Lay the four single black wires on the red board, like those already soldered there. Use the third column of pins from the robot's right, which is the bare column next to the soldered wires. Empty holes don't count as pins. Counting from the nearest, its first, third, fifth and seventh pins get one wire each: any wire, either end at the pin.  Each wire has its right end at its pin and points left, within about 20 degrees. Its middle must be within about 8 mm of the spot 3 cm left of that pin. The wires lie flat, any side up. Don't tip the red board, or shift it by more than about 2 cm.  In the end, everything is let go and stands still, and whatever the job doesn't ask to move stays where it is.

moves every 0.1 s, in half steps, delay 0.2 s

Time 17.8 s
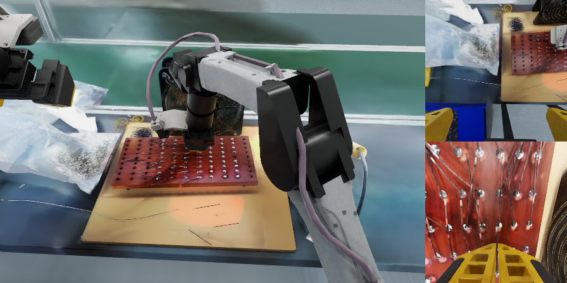C545 R490632374489598514494486599000 L435570341503590544600499496094

R502506503
R501506502
R501504502
hold
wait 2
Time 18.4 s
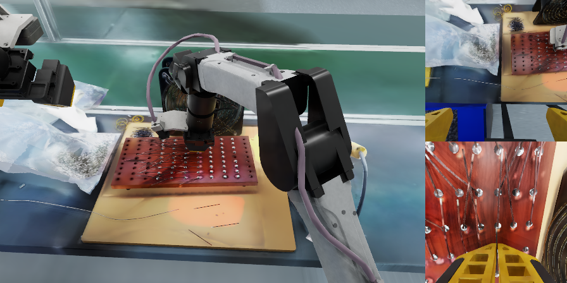C545 R491632374490598514494485599000 L435570341503590544600499496094

R500500500500500500518
R500500500500500500518
R499500498500500500512
R500502493
R500502493
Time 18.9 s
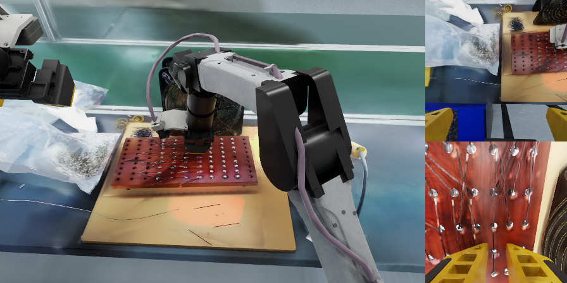C545 R491632375490598516494484598017 L435570341503590544600499496094

R500502493
R499438498509500508500
R495374504522500516500
R496370488522498516513
R495372476522496516512
R506410444512492513506
R511450420504490509500
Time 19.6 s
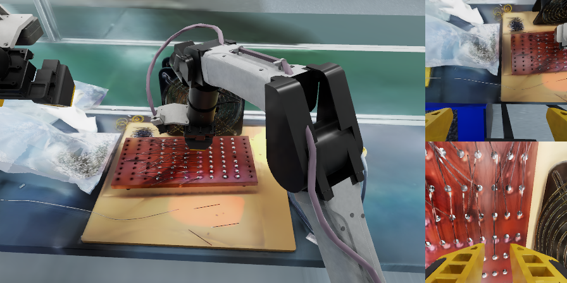C545 R492625373488597519494480598026 L435570341503590544600499496094

R522468399499488508500
R525468392500486510500
R530464389504486512500
R530464389505486514500
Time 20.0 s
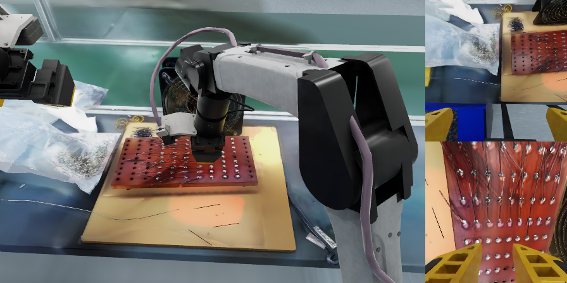C545 R497623359487598515490484598029 L435570341503590544600499496094

R532494389500486510500
R531526395492488506500
R527562413482490499500
R522582432475492493500
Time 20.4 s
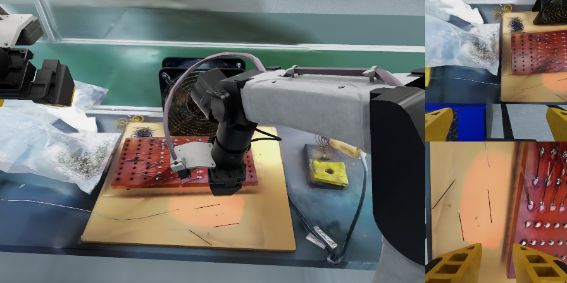C545 R505625338486598510485487598029 L435570341503590544600499496094

R503564468486496498500
R493552490494496502500
R488532501
R488520504
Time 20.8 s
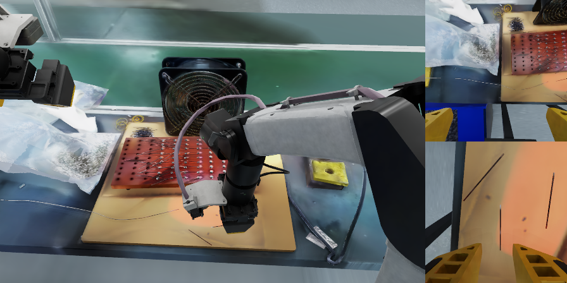C545 R510639327491600498482500598029 L435570341503590544600499496094

R488512504501500504500
R490506507
R490500507
R490500507
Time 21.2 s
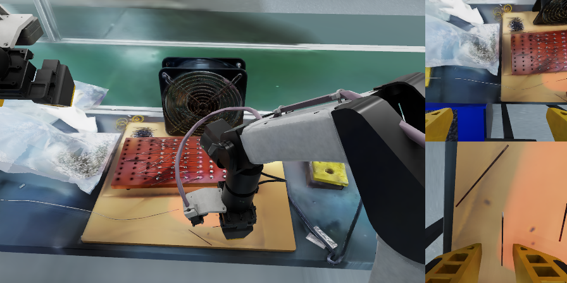C545 R510643326491600498481501598029 L435570341503590544600499496094

R490500507
R490500507
R490500507
R490500507
R490500507
R490500507
R490500507
R490500507
R490500507
R490500507
R490500507
R492508503498500504470
R494514502497500502470
R496514495494500502491
R496508498494500502500
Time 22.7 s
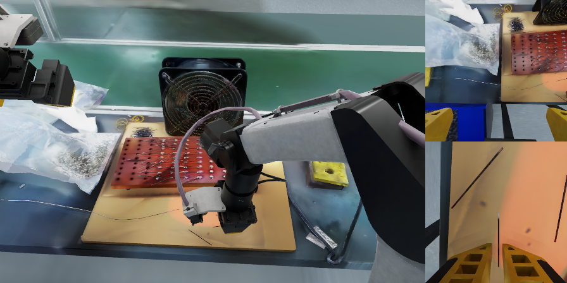C545 R509643327491600499481499598005 L435570341503590544600499496094

R496508495493500500500
R496508495494500502500
R487456512511500512500
R479404525527500523500
R464360556537502530500
R451328586542504533500
R442356610529506523500
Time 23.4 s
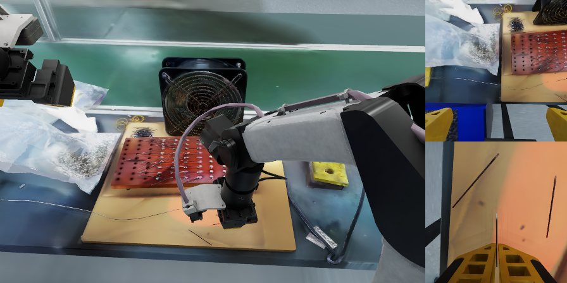C545 R509638329488599503481494598001 L435570341503590544600499496094

R439386622516508515500
R449426622503510508500
R458454615498512504500
R464464609498514504500
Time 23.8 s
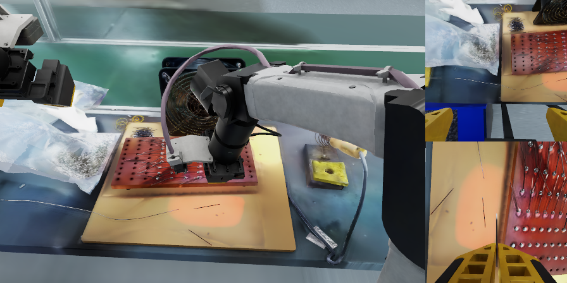C545 R500619344480597515483482597001 L435570341503590544600499496094

R466466605499514506500
R475472593499514506500
R483478582499514506500
R491496559497514502500
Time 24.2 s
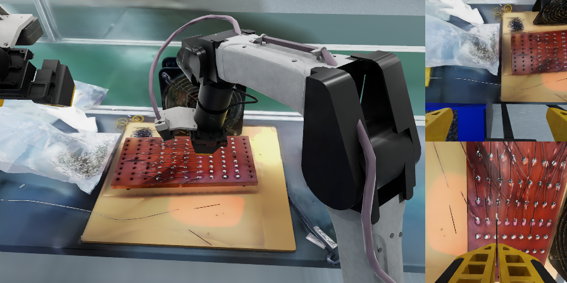C545 R494618360484598510487488598001 L435570341503590544600499496094

R495512541494512502500
R500542517490510500500
R505564504488508497500
R506554498489506498500
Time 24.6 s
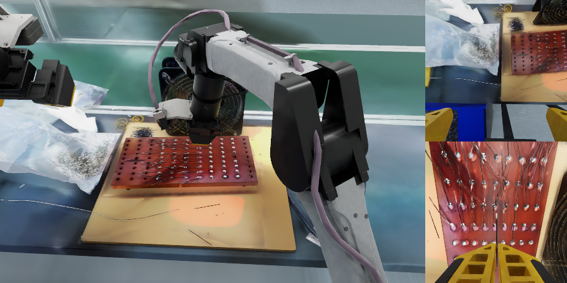C545 R493622367487599505491493599001 L435570341503590544600499496094

R502542503493506500500
R498520507500506503500
R493506508501504504500
R495498506501504504500
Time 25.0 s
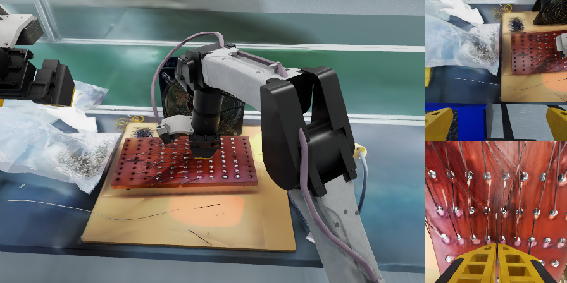C545 R494632365491600499491500600001 L435570341503590544600499496094

R494494509501504504500
R494494509502504506500
R494492509502504506500
R494492509501504504500
R494492509502504506500
R494492509504504505500
R496492508
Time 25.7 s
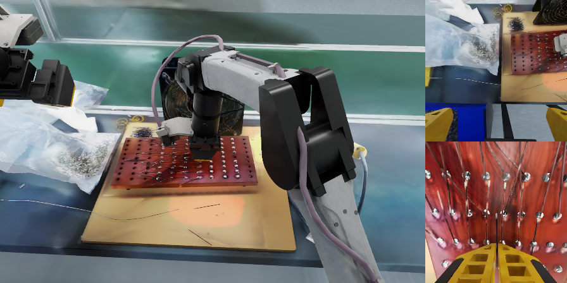C545 R494633365490600498491501600001 L435570341503590544600499496094

R499494506
R501494504
R501494504
R501494502
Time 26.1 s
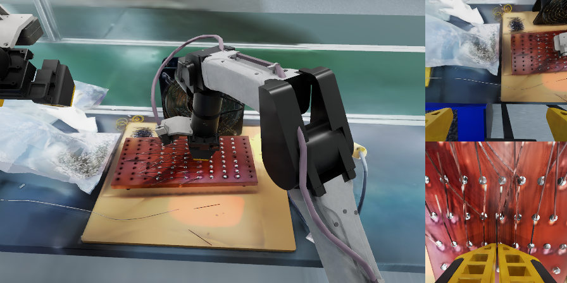C545 R493633366489599499492500600001 L435570341503590544600499496094

R501494502
R500494500
R500494500
R500494500
R500494500
R500496500
R500496500
R500496500
R500496500
R500496500500500500518
R500496500500500500518
R500496500500500500512
R500496500
